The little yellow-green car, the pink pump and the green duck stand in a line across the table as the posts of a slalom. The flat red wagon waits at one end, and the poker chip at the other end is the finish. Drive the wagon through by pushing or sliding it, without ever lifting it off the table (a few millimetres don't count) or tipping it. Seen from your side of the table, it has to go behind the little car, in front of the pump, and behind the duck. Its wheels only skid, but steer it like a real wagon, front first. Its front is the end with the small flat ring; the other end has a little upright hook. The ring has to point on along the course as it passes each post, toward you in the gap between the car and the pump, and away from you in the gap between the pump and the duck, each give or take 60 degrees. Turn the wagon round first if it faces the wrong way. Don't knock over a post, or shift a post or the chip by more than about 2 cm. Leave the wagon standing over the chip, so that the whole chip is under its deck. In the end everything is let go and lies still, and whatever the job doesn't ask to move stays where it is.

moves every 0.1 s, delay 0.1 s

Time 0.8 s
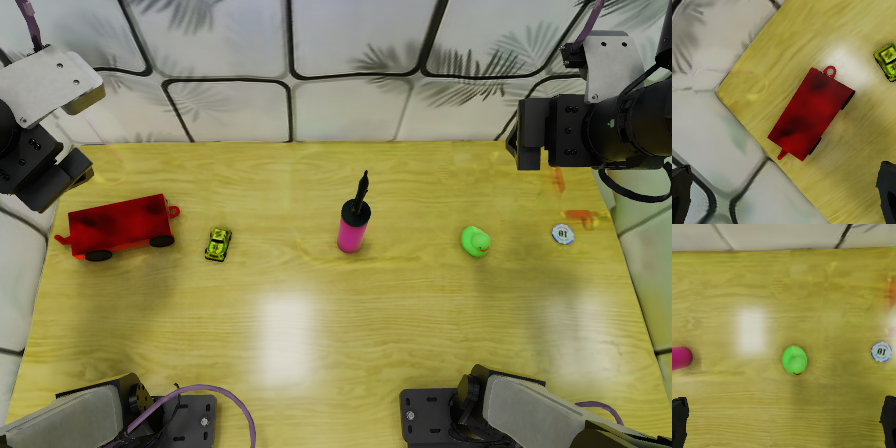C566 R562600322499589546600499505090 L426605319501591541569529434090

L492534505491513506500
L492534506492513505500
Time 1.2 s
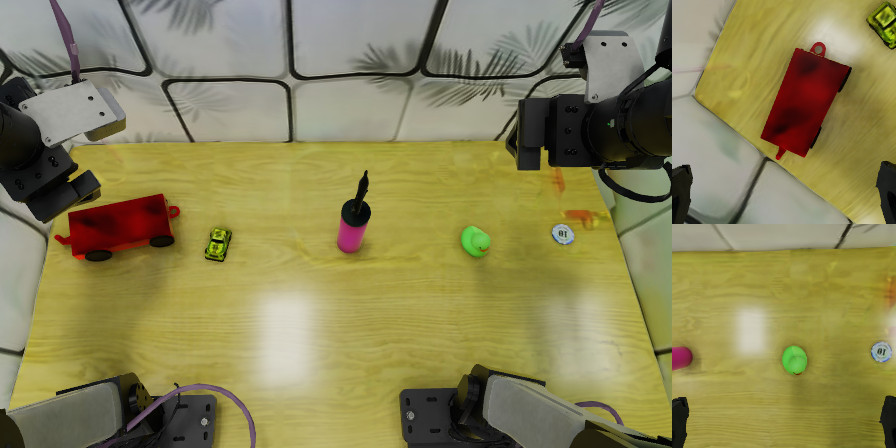C566 R562600322499589546600499505090 L424617320501595530559524423090

L493537505491511504500
L494531503492510503500
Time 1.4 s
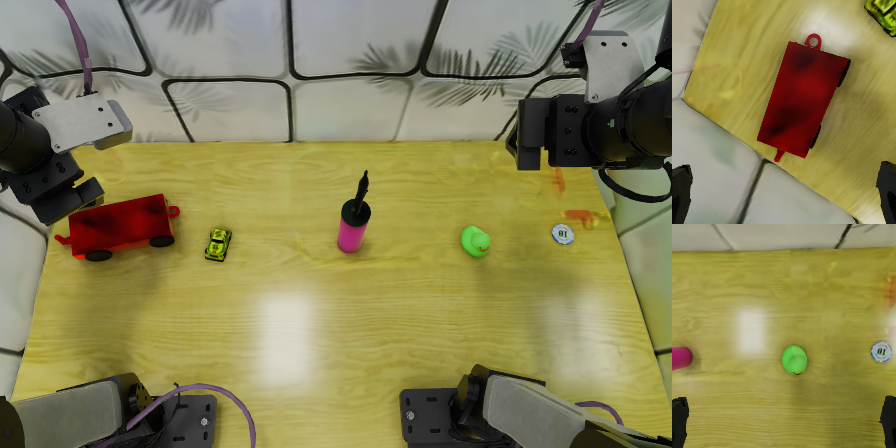C566 R562600322499589546600499505090 L423622321501596526555522419090

L494536503490511502500
L493537503490512502500
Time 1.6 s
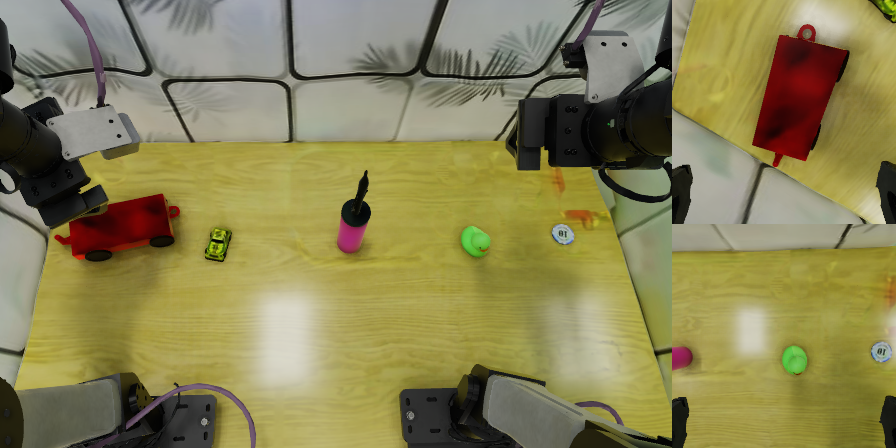C566 R562600322499589546600499505090 L423627321501598521550518416090

L494532501491510502500
L495535500490510502500
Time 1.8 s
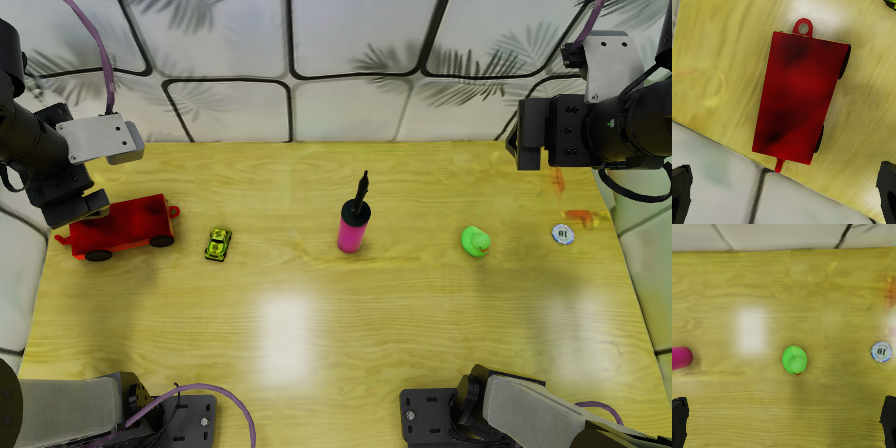C566 R562600322499589546600499505090 L422633322501599517546515412090

L496531500491510502500
L496532499491510501500
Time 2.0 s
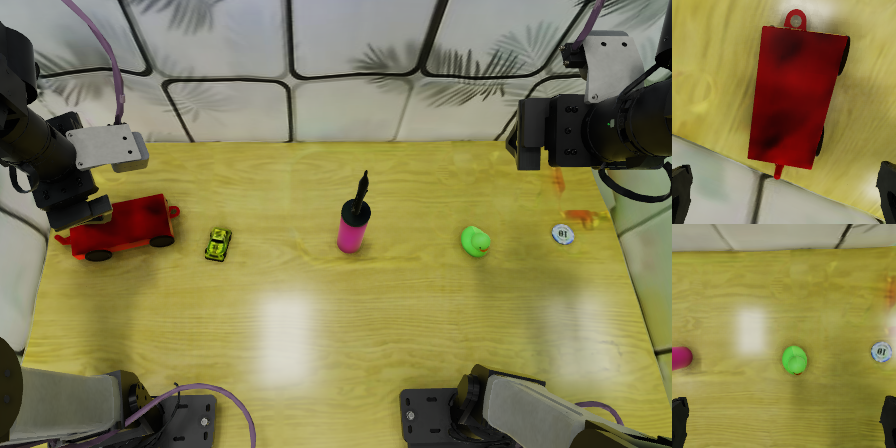C566 R562600322499589546600499505090 L421637323500599513542512410090

L498525498492508500500
L499521497493507500500
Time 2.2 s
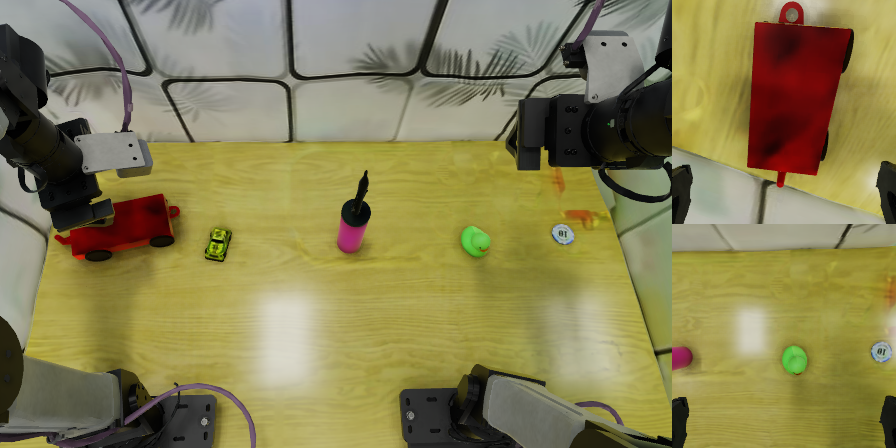C566 R562600322499589546600499505090 L420642324500600510538509408090

L499517497494506500500
L500518495493506500500
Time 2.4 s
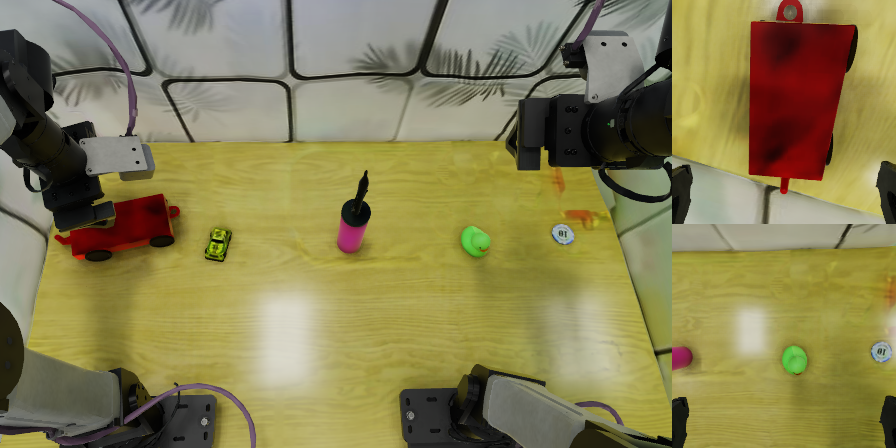C566 R562600322499589546600499505090 L419644324500600508535508407090

L500518494493505499500
L501517494493505499500
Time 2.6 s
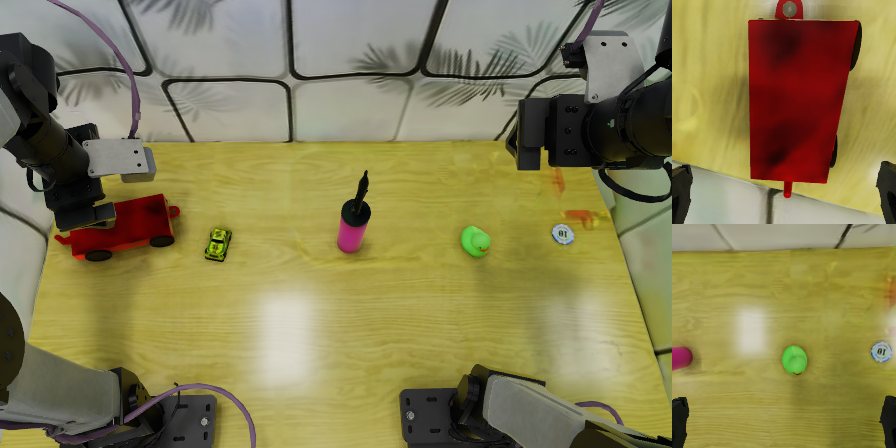C566 R562600322499589546600499505090 L419646325499600507533506406090

L501515494494504499500
L501515493494504499500
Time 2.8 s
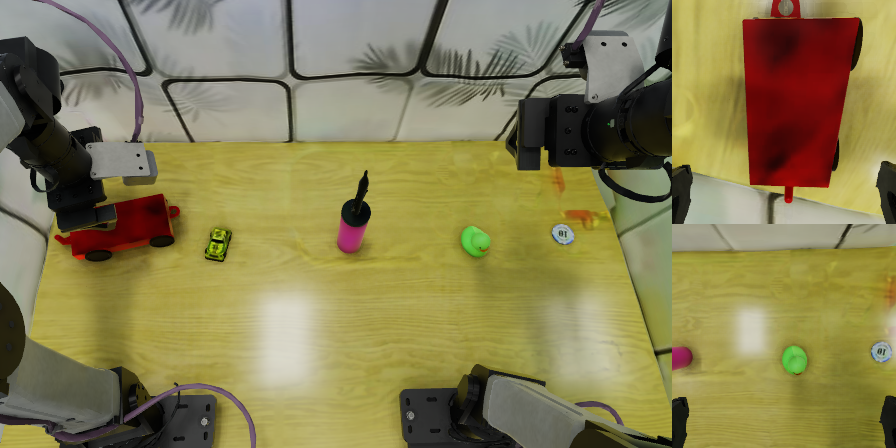C566 R562600322499589546600499505090 L419648325499600505531505405090

L501515493493504499500
L502513493493503499500
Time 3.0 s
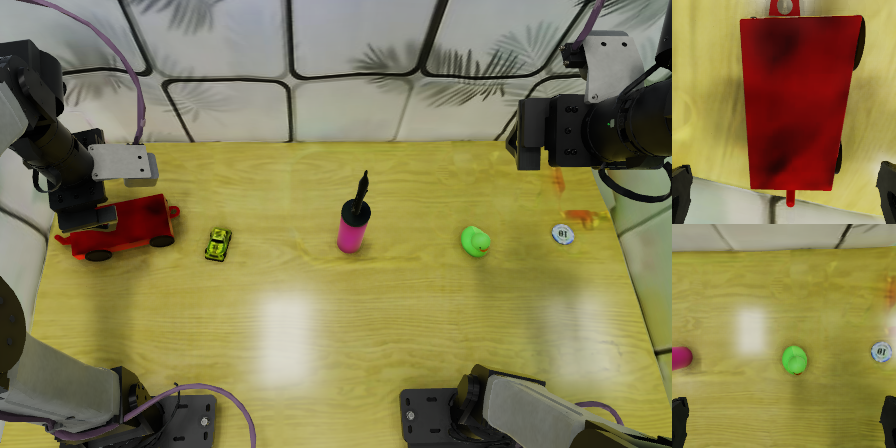C566 R562600322499589546600499505090 L419649325499600504530504405090

L502510493494502499500
L502506493496502499500
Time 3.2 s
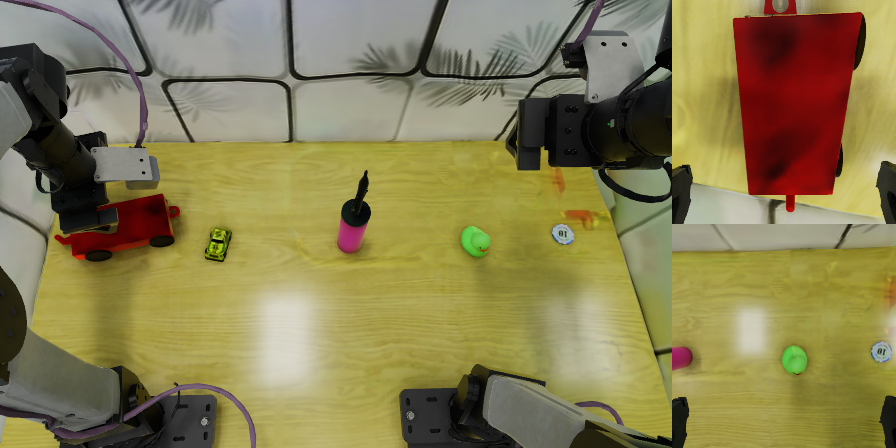C566 R562600322499589546600499505090 L418651325499600502529503404090

L502504493496501499500
L503504492496501499500
